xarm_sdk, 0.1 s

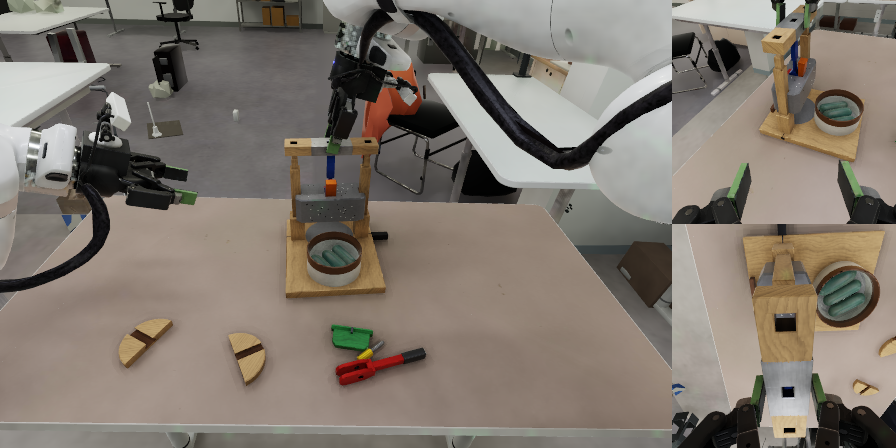R 590 -6 252, -3 26 -97, -100 -10 1, 41. L 472 239 220, 42 -80 -44, -89 -46 0, 81. Camera -78 -1 563, 79 -2 -61, -1 -100 3
right.set_servo_cartesian([589.8, -6.3, 252.2, 179.6, 14.9, -84.4])
right.set_gripper_position(424)
left.set_servo_cartesian([471.9, 238.6, 219.5, -179.6, -64.1, -62.9])
left.set_gripper_position(846)

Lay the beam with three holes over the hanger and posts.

right.set_servo_cartesian([589.9, -6.4, 245.5, 179.8, 15.2, -84.3])
right.set_gripper_position(3)
left.set_servo_cartesian([472.0, 238.7, 219.4, -179.5, -64.1, -62.9])
left.set_gripper_position(850)
